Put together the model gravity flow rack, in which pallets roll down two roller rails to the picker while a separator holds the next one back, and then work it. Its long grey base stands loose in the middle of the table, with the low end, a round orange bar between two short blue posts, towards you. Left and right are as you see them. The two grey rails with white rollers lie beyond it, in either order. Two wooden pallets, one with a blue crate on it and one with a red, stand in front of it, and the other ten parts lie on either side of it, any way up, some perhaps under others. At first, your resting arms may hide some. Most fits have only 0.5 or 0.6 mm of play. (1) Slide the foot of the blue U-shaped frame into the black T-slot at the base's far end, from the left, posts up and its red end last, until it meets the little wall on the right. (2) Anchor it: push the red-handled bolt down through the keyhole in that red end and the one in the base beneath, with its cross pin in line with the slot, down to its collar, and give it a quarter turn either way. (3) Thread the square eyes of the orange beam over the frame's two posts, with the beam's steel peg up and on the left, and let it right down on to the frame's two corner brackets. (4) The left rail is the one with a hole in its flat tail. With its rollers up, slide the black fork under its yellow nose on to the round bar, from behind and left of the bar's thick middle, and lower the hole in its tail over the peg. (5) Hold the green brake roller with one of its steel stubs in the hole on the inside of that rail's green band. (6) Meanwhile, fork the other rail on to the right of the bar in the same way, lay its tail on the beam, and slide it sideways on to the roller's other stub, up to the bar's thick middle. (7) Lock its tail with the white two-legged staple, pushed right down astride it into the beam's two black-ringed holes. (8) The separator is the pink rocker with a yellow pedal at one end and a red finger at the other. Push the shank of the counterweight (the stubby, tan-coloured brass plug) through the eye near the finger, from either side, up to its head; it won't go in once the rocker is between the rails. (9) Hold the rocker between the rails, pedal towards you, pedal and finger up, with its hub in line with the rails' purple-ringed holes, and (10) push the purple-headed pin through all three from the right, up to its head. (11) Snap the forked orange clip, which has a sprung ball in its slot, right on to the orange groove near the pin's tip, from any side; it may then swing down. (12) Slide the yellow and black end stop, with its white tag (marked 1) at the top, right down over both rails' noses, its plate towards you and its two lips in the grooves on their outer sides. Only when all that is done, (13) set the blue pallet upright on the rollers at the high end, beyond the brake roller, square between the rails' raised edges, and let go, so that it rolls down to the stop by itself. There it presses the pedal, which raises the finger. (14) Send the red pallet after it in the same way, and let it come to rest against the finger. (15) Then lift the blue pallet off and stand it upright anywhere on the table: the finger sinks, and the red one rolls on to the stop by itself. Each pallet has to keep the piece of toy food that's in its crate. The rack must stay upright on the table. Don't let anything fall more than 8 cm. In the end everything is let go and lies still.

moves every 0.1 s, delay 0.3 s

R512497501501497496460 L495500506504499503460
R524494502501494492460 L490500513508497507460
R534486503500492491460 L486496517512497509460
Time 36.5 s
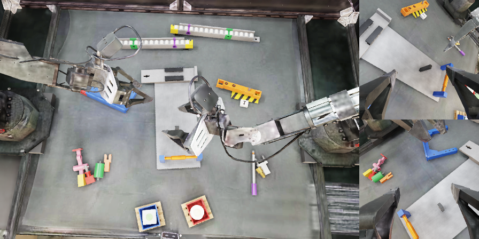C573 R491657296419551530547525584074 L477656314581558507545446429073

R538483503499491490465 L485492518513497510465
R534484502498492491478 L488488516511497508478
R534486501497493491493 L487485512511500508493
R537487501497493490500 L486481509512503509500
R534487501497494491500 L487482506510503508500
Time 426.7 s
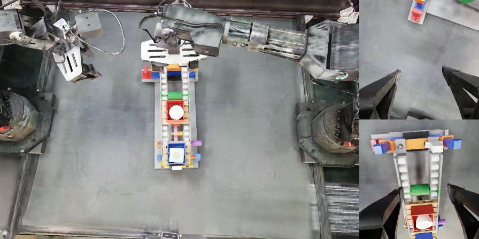C573 R495657331502599511600497502062 L443654331538591516539499408061

R497487496501499504500
R497490496
R498494498
R499498500
hold
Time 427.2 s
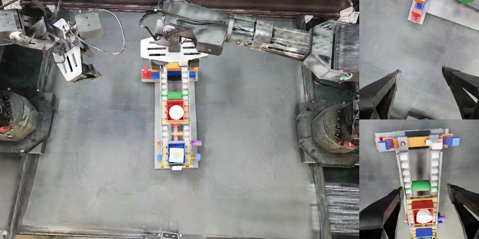C573 R495653330501599511600499503062 L443654331538591516539499408061

hold
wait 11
R501502487500500499509
R501504474500500500509
R502507461500499499505
R502509454
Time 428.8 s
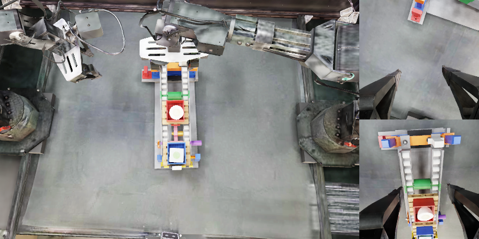C573 R494652329499599511600501504062 L443654331538591516539499408061

R504510457
R504511459
R505511458
R505512459
R505511458
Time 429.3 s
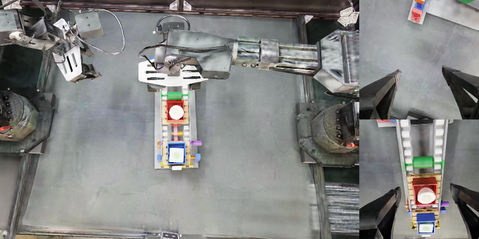C573 R494653314498599512600502503070 L443654331538591516539499408061

R505511458
R505511460
R505511461
R505512465
R505513471
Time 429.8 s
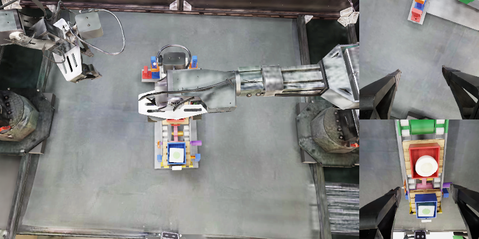C573 R494655298498599512600502503070 L443654331538591516539499408061

R505514476
R504514484500500497500
R504514487500500497500
R503515488500500496500
R504516488501500496500
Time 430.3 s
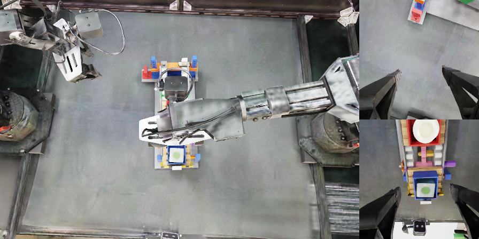C573 R494656283496599511600504504070 L443654331538591516539499408061

R503515487501500496500
R503514488501499497500
R503513489501499497500
R502512489501500497500
R502512492501500497500
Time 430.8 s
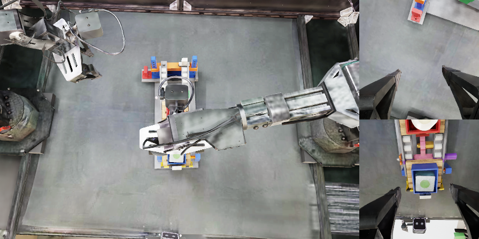C573 R495657279497599511600503503070 L443654331538591516539499408061

R501512494501500497500
R501511497
R501510498
R501509498
R501510497
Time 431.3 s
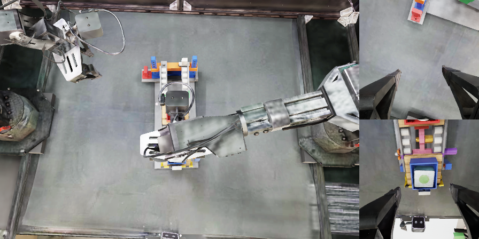C573 R495657277497599511600503503070 L443654331538591516539499408061

R501507497
R500505498
R500503499
hold
hold
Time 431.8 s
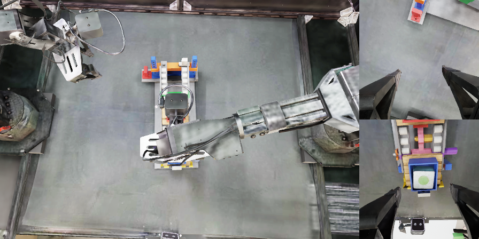C573 R495660276499599512600501503070 L443654331538591516539499408061

hold
R500509500
R500516501
R501518502
R503519502
R503517503
R504516503
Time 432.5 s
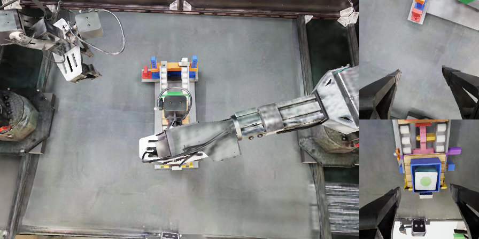C573 R495662276498599512600502504070 L443654331538591516539499408061

R504512504
R503511504
R504512504
R504513505
R503513505
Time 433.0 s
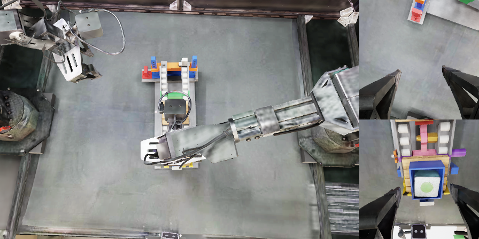C573 R495667276498599512600502504070 L443654331538591516539499408061

R503511505
R503507505
R503505505
R503505505
R503505505
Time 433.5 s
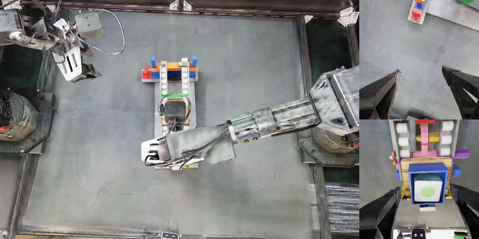C573 R495670276498599512600502504070 L443654331538591516539499408061

R503504504
R502501503
R501500502
hold
hold
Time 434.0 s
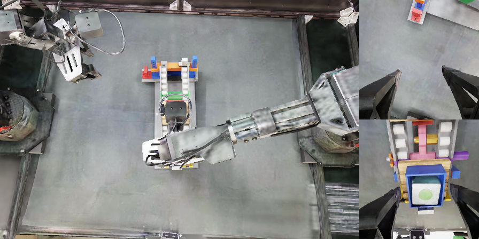C573 R495671276499599512600501504070 L443654331538591516539499408061

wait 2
R500500500500500499460
R500500500500500499460
R499499500500500500460
R499499499500499500460
R499499499500499500460
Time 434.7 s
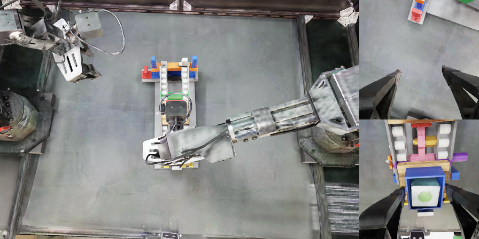C573 R496671277499599512600500504053 L443654331538591516539499408061

R499500499500500500460
hold
hold
hold
hold
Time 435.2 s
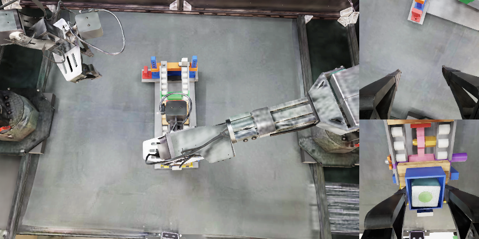C573 R496671277500599512600500503048 L443654331538591516539499408061

R500485498
R501471497
R500461496
R500456494
R500467494
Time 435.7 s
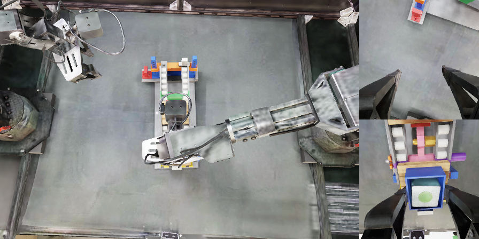C573 R496671277500599512600499503048 L443654331538591516539499408061

R501478495499498503490
R500485495499498503490
R500487495499498503490
R500487495499499503490
R500488496499499503490
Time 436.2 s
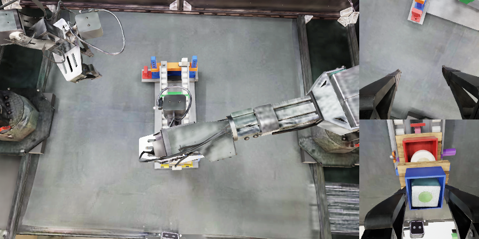C573 R496661276503599513600497502048 L443654331538591516539499408061

R500490497
R500494498
R500497499
hold
hold
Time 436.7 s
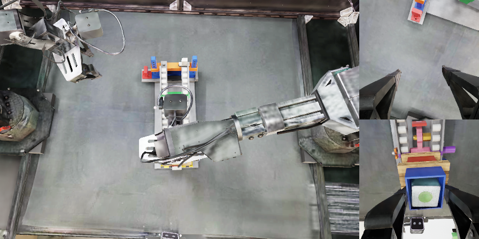C573 R496658275500599512600499503048 L443654331538591516539499408061

hold
R512497493
R525495485498500500490
R535500478497500499490
R538507478497500498490
R538511479497501498490
R537518481497501498490
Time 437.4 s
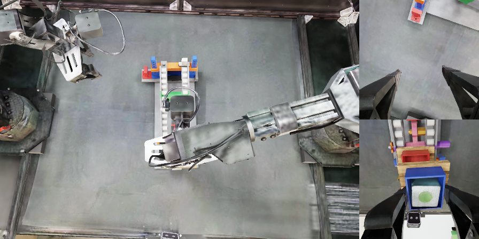C573 R500655272498599511600501504048 L443654331538591516539499408061

R536523481497501498490
R535526482498501498490
R534530482498501498490
R532533484498501497490
R531535485498501497490
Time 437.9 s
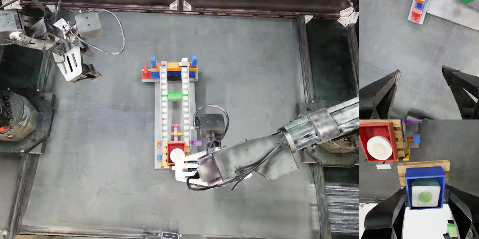C573 R514658262497600505600502504048 L443654331538591516539499408061

R531537486499501497490
R531538485499501497490
R531537486499501497490
R522527493
R517526496
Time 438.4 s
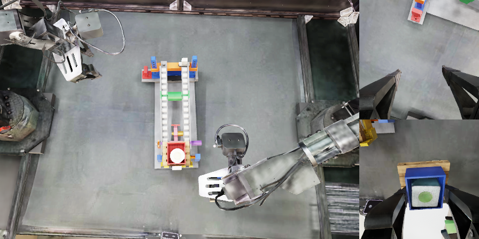C573 R526669253497600501600503504048 L443654331538591516539499408061

R515528498500502497490
R516530497500501497490
R515528499501501497490
R512527502502501496490
R510527503502501496490
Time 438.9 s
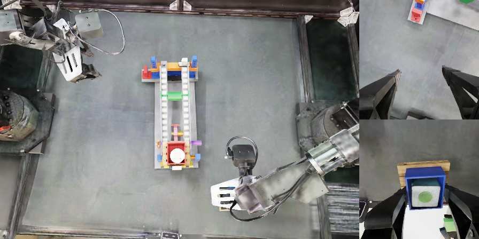C573 R533677248496600498600504504048 L443654331538591516539499408061

R509526505503502495490
R509525504503502495490
R508521505503502495490
R508521505502501496490
R509522505502501496490
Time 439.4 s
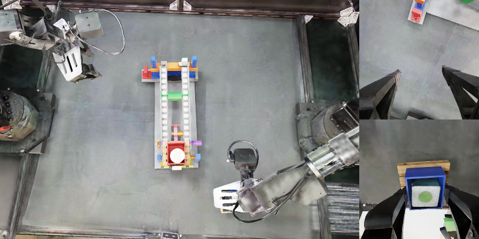C573 R534682247495600497600505504048 L443654331538591516539499408061

R509524506503501496490
R509521506503501495490
R509518506503501495490
R509516505503501495490
R509516505503501495490
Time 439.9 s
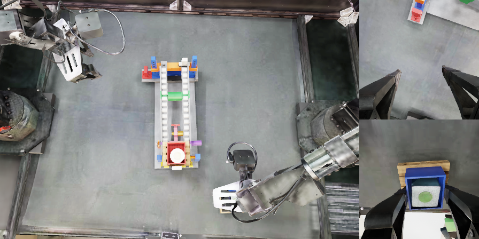C573 R534685247495600497600505504048 L443654331538591516539499408061

R509515505503501496490
R508514505502501496490
R507511505502501497490
R504507503
R502504502
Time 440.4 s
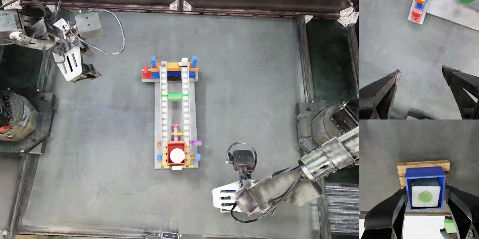C573 R535687247496600497600504504048 L443654331538591516539499408061

R501502501
hold
hold
hold
R500500500500500500518
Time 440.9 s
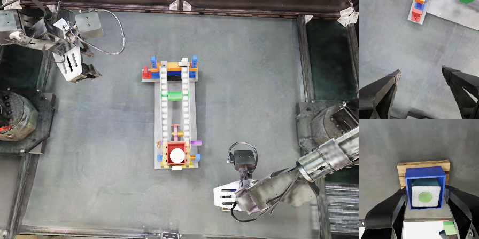C573 R537689248499600499600501503048 L443654331538591516539499408061

R500500500500500500518
R500500500500500500515
hold
hold
hold
hold
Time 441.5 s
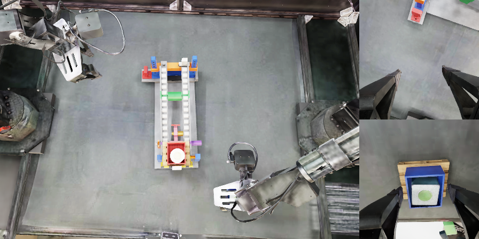C573 R536689248499600499600501503064 L443654331538591516539499408061

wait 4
R500491500
R500482500
R499467500
R496455498
R495452497
R496453496
R496467496
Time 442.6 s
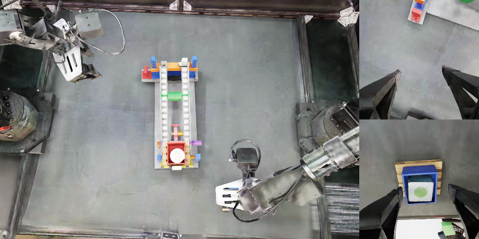C573 R538684249501600501600499503064 L443654331538591516539499408061

R496481496
R496489496
R495491496498500502500
R495491496498500502500
R495491496
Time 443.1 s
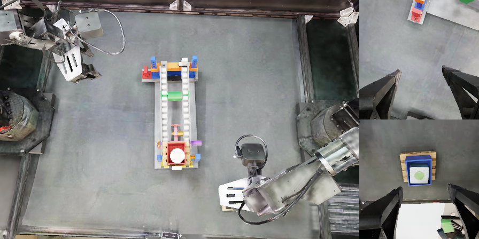C573 R538673249501600501600499503064 L443654331538591516539499408061

R497493498
R498496499
R499498499
hold
hold
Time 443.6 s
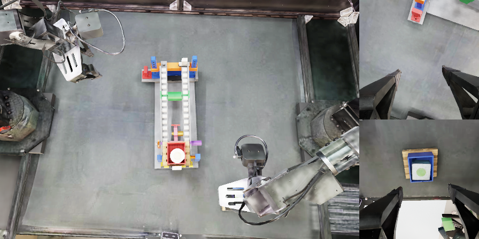C573 R537671249500600500600500503064 L443654331538591516539499408061

hold
hold
hold
hold
hold
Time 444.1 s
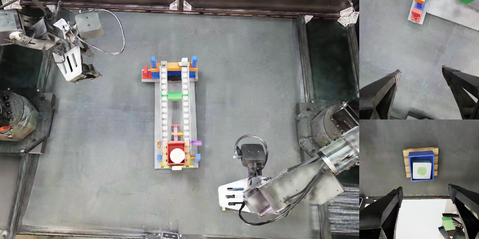C573 R537671248499600499600501502064 L443654331538591516539499408061

hold
hold
hold
hold
hold
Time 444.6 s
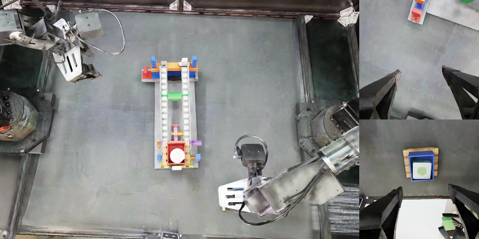C573 R537671248499600499600501502064 L443654331538591516539499408061

hold
hold
hold
hold
hold
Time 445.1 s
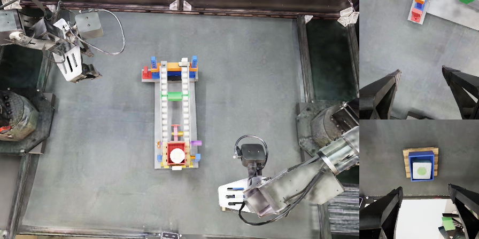C573 R537671248499600499600501502064 L443654331538591516539499408061

done
